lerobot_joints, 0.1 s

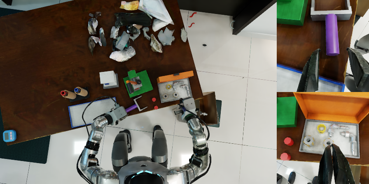R joints -12 -43 -18 -28 48 69 3, 319 -211 126, 79 20 -58, 23 -97 -1, 0. L joints -18 35 -18 -1 -8 26 -51, 278 76 31, 32 -70 -64, -90 -43 1, 38. Camera 261 5 1189, 10 -1 -99, -5 -100 0
{"right_j1.pos": -11.9, "right_j2.pos": -43.4, "right_j3.pos": -18.1, "right_j4.pos": -27.8, "right_j5.pos": 47.7, "right_j6.pos": 69.1, "right_j7.pos": 3.4, "right_grip.pos": 0, "left_j1.pos": -18.5, "left_j2.pos": 35.0, "left_j3.pos": -17.7, "left_j4.pos": -1.2, "left_j5.pos": -7.9, "left_j6.pos": 25.9, "left_j7.pos": -51.4, "left_grip.pos": 50}

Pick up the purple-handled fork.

{"right_j1.pos": -11.9, "right_j2.pos": -43.4, "right_j3.pos": -18.1, "right_j4.pos": -27.8, "right_j5.pos": 47.7, "right_j6.pos": 69.1, "right_j7.pos": 3.4, "right_grip.pos": 0, "left_j1.pos": -19.1, "left_j2.pos": 34.8, "left_j3.pos": -17.8, "left_j4.pos": -1.0, "left_j5.pos": -8.1, "left_j6.pos": 25.6, "left_j7.pos": -51.7, "left_grip.pos": 50}
